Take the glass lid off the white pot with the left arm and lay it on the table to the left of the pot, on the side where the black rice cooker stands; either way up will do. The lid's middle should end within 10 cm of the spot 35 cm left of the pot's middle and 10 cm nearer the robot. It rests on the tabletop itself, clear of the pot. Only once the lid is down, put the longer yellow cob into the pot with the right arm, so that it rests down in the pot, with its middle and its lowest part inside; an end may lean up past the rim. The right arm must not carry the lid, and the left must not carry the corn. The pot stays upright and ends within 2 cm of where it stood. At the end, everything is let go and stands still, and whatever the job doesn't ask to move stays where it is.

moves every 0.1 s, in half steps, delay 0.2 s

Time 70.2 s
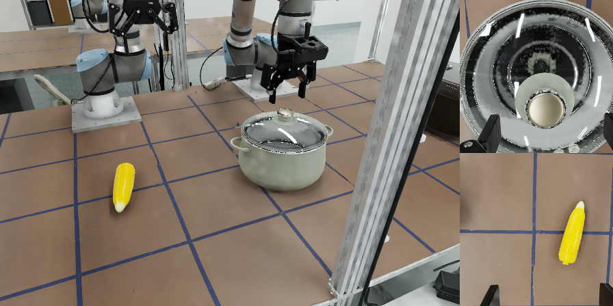C532 R452554439498600494409496459088 L538589451500600500409500459088

hold
hold
hold
hold
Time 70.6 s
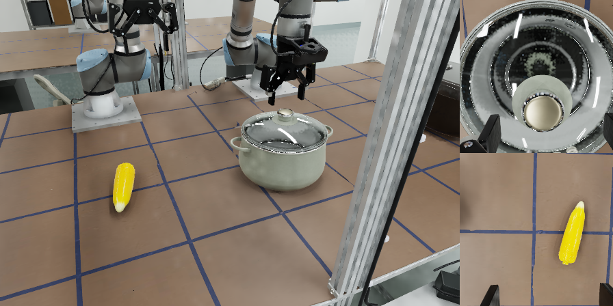C532 R452554439498600494409496459088 L538590450500600500409500459088

hold
L502510505
L505522509
L506532513
L506540517
L507532514
L506534511500500500493
L506536507500500500493
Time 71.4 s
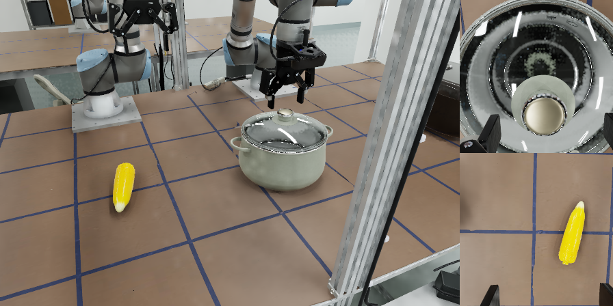C532 R452554439498600494409496459088 L538594451500600500409500459088

L505528504500500500493
L503524503500500500487
L503522503500500500493
L503518503500500500485
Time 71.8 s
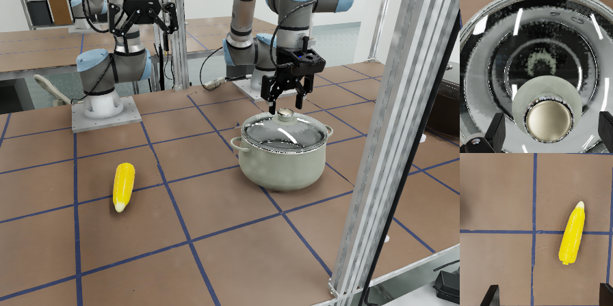C532 R452554439498600494409496459088 L538597452500600500409500459081

L503514503500500500485
L504510501501500498460
L504506501503500499460
L504504501503500499460
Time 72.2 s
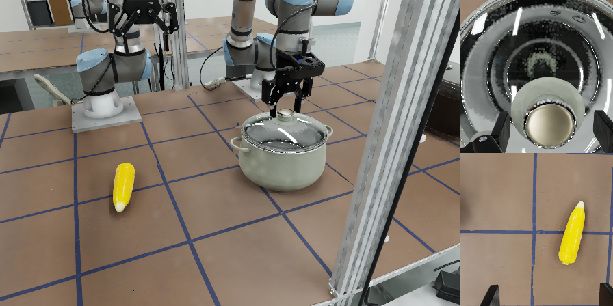C532 R452554439498600494409496459088 L538599452500600499409500459070

L502502501502500501460
L502500501500500500460
L500500500500500500460
L500500500500500500460
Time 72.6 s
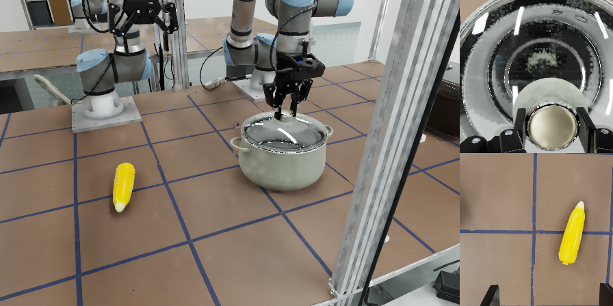C532 R452554439498600494409496459088 L538599452500600500409500459046

L500500500500500500460
L500470500
L500444500
L513402510
L526366521
